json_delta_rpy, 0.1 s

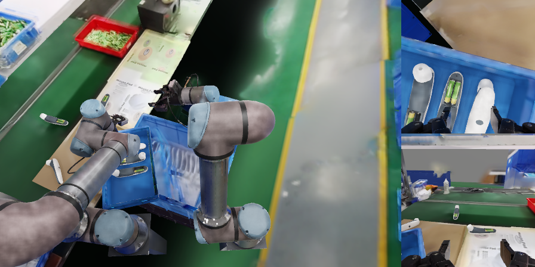R 565 143 291, 26 89 -37, 96 -28 0, 70. L 365 309 196, 0 1 -100, 92 39 0, 56. Camera -127 -50 1181, 49 -2 -87, -5 -100 0

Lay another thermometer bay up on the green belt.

{"left": {"position": {"x": 25.3, "y": 11.4, "z": 0.2}, "rotation": {"roll": 0.0, "pitch": 0.0, "yaw": 3.8}, "grip": 0.72}}
